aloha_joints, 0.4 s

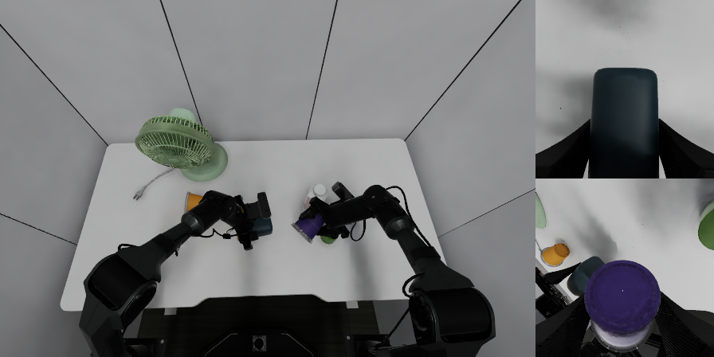R joints 3 102 -66 41 61 14, 330 -156 148, 4 59 -80, -51 -68 -53, 61. L joints -35 117 -83 -16 48 52, 339 14 83, 5 -32 -95, -98 -22 2, 61. Camera 79 -19 885, 47 -2 -88, -1 -100 2
[-0.619, 2.034, -1.452, -0.282, 0.845, 0.916, 0.61, 0.060, 1.776, -1.149, 0.723, 1.073, 0.247, 0.61]

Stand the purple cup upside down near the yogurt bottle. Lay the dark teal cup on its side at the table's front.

[-0.698, 2.001, -1.391, -0.255, 0.789, 0.815, 0.59, -0.054, 1.787, -1.308, 0.676, 1.115, -0.090, 0.58]
